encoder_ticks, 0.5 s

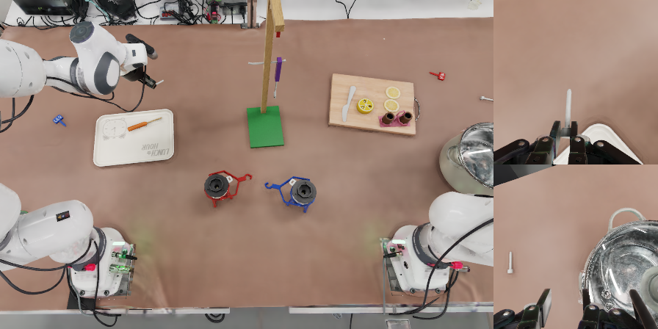R joints -32 -5 0 -133 -21 132 92, 418 -841 231, -6 -27 -96, -95 31 -3, 36. L joints 22 13 -34 -133 -1 160 27, 574 385 137, 25 -19 -95, -59 -81 0, 12. Camera -92 24 1045, 36 1 -93, 0 -100 -1
1685,1987,2045,532,1804,3552,3092,36,2295,2194,1656,539,2040,3872,2350,12

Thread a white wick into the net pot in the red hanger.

1718,2138,2068,668,1668,3541,3222,36,2263,2107,1620,573,2060,3644,2346,0
